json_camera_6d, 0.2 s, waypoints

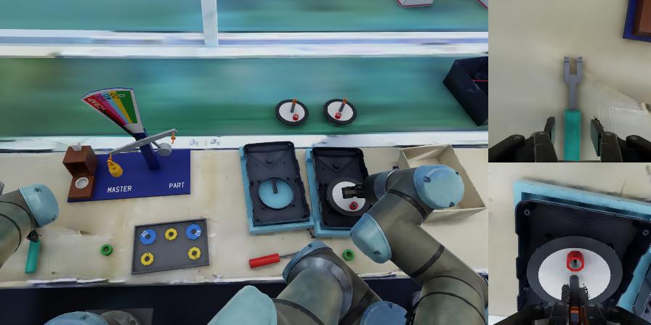R 297 77 786, -9 12 99, -99 11 -11, 13. L -558 196 734, -3 53 85, 98 -17 14, 43. Camera 799, 4 -53 -85
{"right": {"position": [0.297, 0.077, 0.786], "rotation": [0.117, 0.987, -0.109, -0.989, 0.105, -0.107], "gripper": 0.013}, "left": {"position": [-0.558, 0.196, 0.734], "rotation": [-0.219, -0.831, 0.511, 0.975, -0.169, 0.142], "gripper": 0.043}}

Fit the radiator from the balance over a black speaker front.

{"right": {"position": [0.297, 0.078, 0.787], "rotation": [0.118, 0.987, -0.106, -0.989, 0.106, -0.106], "gripper": 0.000}, "left": {"position": [-0.557, 0.197, 0.734], "rotation": [-0.219, -0.831, 0.512, 0.975, -0.169, 0.143], "gripper": 0.042}}
